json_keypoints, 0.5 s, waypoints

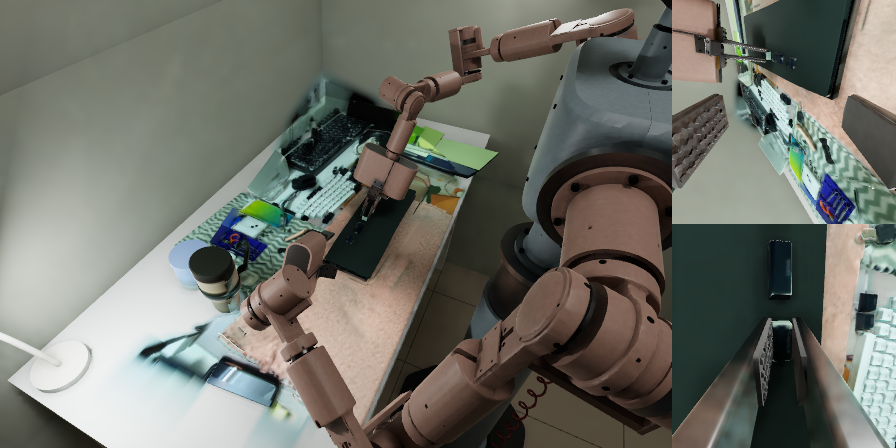R 437 -132 48, 21 26 -94, 98 0 22, 13. L 447 111 117, 10 -87 -47, 3 48 -88, 82. Camera 137 677 822, 32 -65 -69, -90 -44 0
{"right": {"points": [411.2, -163.0, 160.7, 420.8, -132.1, 43.9, 452.8, -132.2, 51.2]}, "left": {"points": [434.6, 215.9, 173.7, 448.5, 135.3, 72.2, 445.7, 86.6, 161.8]}}

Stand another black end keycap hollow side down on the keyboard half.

{"right": {"points": [411.8, -162.1, 156.6, 427.6, -131.6, 41.2, 447.1, -131.6, 45.6]}, "left": {"points": [434.4, 215.9, 173.6, 448.2, 135.2, 72.3, 445.5, 86.7, 161.6]}}
